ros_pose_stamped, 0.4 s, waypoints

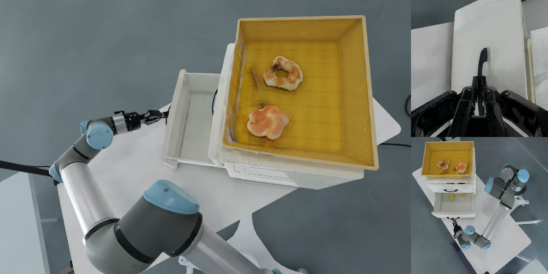R 715 318 97, 40 -81 -44, -6 -50 87, 9. Camera 349 -4 890, 31 18 -93, 5 -98 -17
pose: {position: {x: 0.7149, y: 0.3181, z: 0.0972}, orientation: {x: 0.844, y: 0.074, z: 0.191, w: 0.496}}
gripper: {position: 0.0088}

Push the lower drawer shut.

pose: {position: {x: 0.7024, y: 0.2213, z: 0.1003}, orientation: {x: 0.844, y: 0.073, z: 0.193, w: 0.496}}
gripper: {position: 0.0004}
